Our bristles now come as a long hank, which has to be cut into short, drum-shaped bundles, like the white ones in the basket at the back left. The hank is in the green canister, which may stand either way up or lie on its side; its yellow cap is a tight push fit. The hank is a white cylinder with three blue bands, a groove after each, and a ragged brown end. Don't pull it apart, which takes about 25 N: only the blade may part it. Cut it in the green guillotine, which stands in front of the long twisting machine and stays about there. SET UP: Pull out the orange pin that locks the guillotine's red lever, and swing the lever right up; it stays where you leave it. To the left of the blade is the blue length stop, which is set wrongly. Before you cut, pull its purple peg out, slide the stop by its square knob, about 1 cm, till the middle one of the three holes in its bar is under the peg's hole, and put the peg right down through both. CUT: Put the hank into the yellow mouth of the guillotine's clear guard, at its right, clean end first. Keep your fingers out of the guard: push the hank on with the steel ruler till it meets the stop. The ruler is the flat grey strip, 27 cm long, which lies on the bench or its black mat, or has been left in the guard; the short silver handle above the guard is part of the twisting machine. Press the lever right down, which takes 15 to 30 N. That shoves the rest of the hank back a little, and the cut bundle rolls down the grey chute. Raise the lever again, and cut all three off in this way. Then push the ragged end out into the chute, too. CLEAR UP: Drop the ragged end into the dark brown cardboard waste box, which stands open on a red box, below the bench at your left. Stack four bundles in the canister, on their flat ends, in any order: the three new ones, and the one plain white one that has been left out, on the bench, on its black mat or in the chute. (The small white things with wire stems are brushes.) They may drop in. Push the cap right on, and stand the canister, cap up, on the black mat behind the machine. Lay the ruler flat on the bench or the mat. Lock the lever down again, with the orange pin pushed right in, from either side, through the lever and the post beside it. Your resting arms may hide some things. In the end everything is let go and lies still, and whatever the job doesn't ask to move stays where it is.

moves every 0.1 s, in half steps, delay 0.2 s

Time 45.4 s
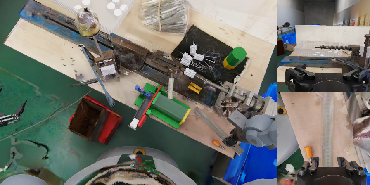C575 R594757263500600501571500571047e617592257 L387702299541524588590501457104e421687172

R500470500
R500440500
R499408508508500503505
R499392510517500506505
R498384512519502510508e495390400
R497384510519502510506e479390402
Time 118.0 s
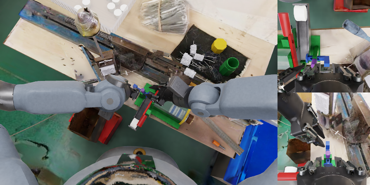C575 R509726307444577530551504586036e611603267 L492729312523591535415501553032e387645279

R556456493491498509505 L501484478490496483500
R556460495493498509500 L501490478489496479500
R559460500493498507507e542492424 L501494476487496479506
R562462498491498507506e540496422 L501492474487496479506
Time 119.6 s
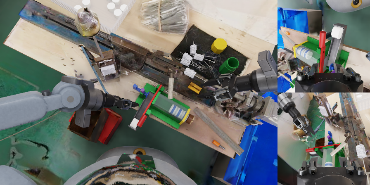C575 R555697300424565503538540583055e631597225 L493722293567574509429560536041e366637254

R567474501489502509500 L493512479485496482500
R539488503495502505500 L493516477483496480500
R516500502 L495520474480496474500
L490530473478496473500
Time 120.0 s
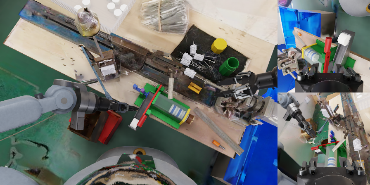C575 R566692299420561499536548580055e632599223 L494723288578562503440574528041e364637249

L489534477478496475500
L491534481481496476500e507534491
L493532481483496480500e509534493
L494528487486496484500
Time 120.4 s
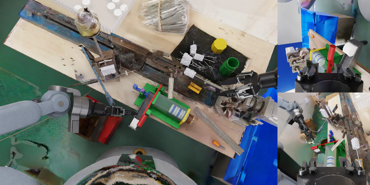C575 R566692299420561499536548580055e632599223 L493727283589545497456588515041e364640248

L495516495493498491500
L497516492495500493500
L499512490493500491500
L498518488491498491500
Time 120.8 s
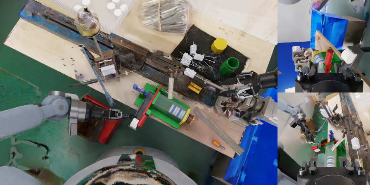C575 R566692299420561499536549580055e632599223 L493730281593536496465593509041e366645247

L497516490493498491500
L498516488493498491500
L497514492493498493500
L497510496
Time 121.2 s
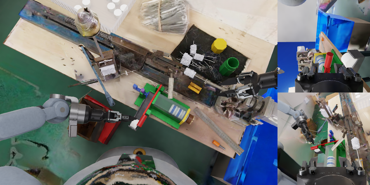C575 R566692299420561499536549580055e632599223 L493732279596529495472596504041e367647248

L498506498
hold
hold
L520508497500498500500
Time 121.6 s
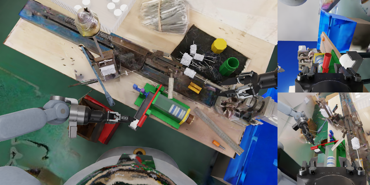C575 R566692299420561499536549580055e632599223 L493734279596527495473596502041e368650248

L538514497502494500500
L548514496504492499500
L548514494502490500500
L530506496502494500484
L512500496500500500484
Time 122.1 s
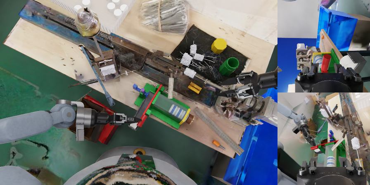C575 R566692299420561499536549580055e632599223 L501737278596528501472596502041e370653249

L501498504500500500488
L499498504
L499498504
L499498504
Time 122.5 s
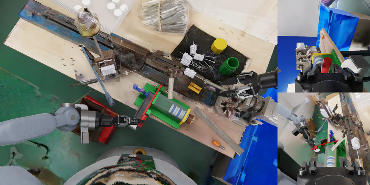C575 R566692299420561499536549580055e632599223 L502737277596527501473596501026e370654249

hold
L503476508486496500500
L506452511472492500500
L510436515469490498500
L514434516469490496500e489484489
L519436520467492496500e491488493
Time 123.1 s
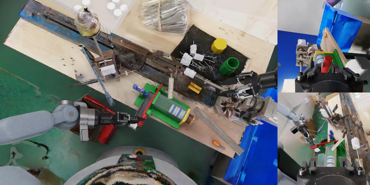C575 R566692299420561499536549580055e632599223 L502731279596529502472595484026e369652248

L521438521467490496500
L521440523467490498500
L523442525467492498500
L526442529469492496500
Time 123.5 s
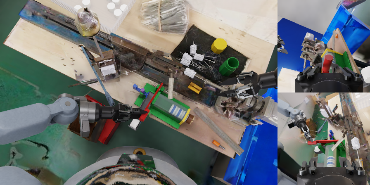C575 R566692299420561499536549580055e632599223 L505721284596529502475587458026e368649248

L527446533469492496500
L529452535469492496500
L531454538469492498500
L529462539469492498500
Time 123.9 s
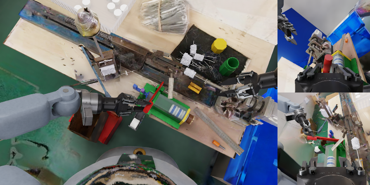C575 R566692299420561499536549580055e632599223 L509712291596528502479575437026e369647252

L527466537475492497500
L520476530482494498500
L518482526484496500500
L515484524488496500500e511512507
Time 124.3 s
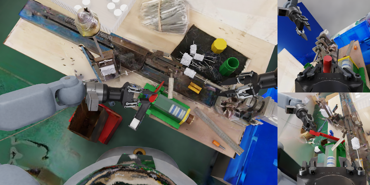C575 R566692299420561499536549580055e632599223 L514706297596528502484561423026e371648256

L513488519492496499500e508514503
L508492515492496499500
L508494513492498499500
L510492515494498499500
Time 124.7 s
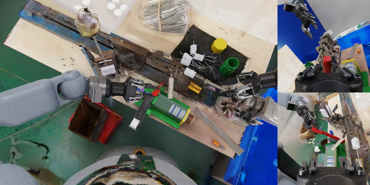C575 R566692299420561499536549580055e632599223 L516704300596528502485555417026e373649258

L510492517494496499500
L508494513494498499500
L503496506498500500508
L498498502504500499508
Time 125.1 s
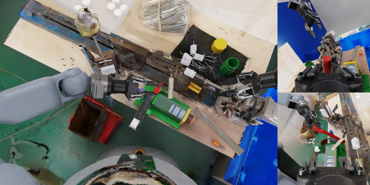C575 R566692299420561499536549580055e632599223 L518703302596528501487550415026e374650259

L498498500504500499507
hold
hold
hold
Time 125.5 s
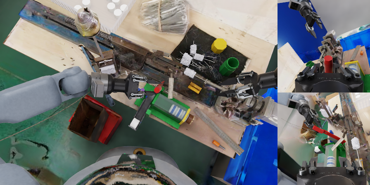C575 R566692299420561499536549580055e632599223 L517703303596528502487552415034e374650259

hold
L499502496500500500510
L497502494502500500510
L477496495502500500507
L457490498
L446486501
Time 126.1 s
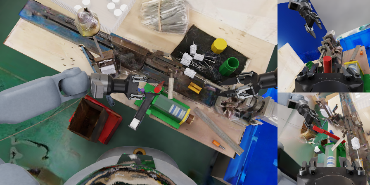C575 R566692299420561499536549580055e632599223 L516703302596527502487553416043e372648258

L448482501
L461496493507510509500
L472512484516522518500
L481514480521526519500
